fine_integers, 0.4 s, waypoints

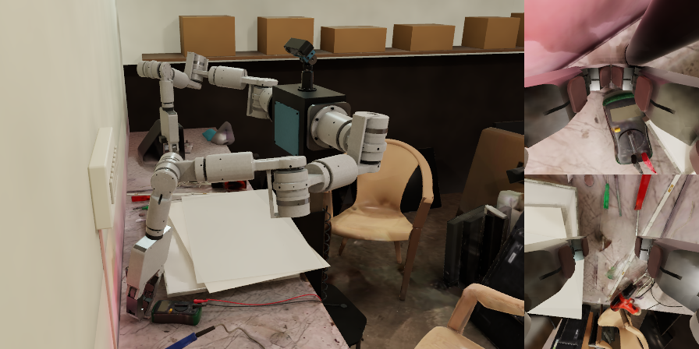R 451 -383 149, 0 -1 -100, -1 -100 1, 101. L 731 395 8, 20 -18 -96, -67 -74 0, 15. Base. Camera 853 1628 876, -36 -87 -34, -92 38 0
45110,-38318,14863,31359,-97,-26,10100,73136,39473,787,28233,-10844,3823,1508,0,0,0

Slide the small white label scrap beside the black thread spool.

45104,-38339,14836,31349,-107,-43,10100,72346,38402,770,28209,-11099,3590,1520,0,1,4
